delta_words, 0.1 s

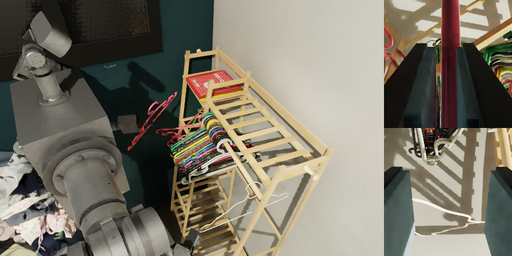R 8 811 347, 44 -6 89, -7 -100 -4, 30. L -212 770 903, 98 2 20, 12 -86 -50, 7. Camera 955, 0 67 74, 100 0 0

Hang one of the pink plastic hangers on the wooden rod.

R right 2 down 2 near 1 tipaway 0 close 1 L right 0 tipaway 0 close 7
